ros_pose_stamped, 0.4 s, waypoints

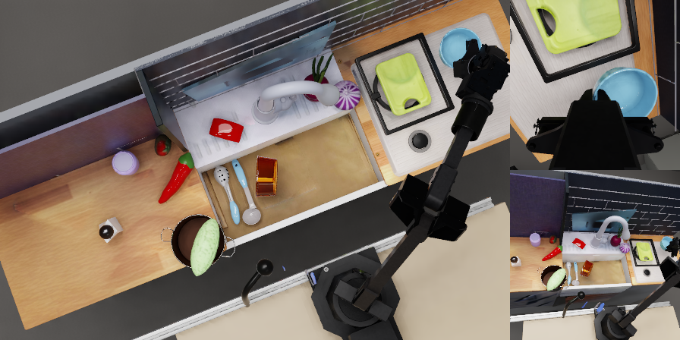R 315 -333 89, 21 -6 -98, 94 -28 22, 6. Camera 189 117 1278, 8 -2 -100, -37 -93 -1
pose: {position: {x: 0.3146, y: -0.3332, z: 0.0895}, orientation: {x: 0.796, y: 0.595, z: 0.066, w: 0.089}}
gripper: {position: 0.0056}

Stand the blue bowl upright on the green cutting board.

pose: {position: {x: 0.3111, y: -0.2380, z: 0.0870}, orientation: {x: 0.789, y: 0.605, z: 0.068, w: 0.084}}
gripper: {position: 0.0000}
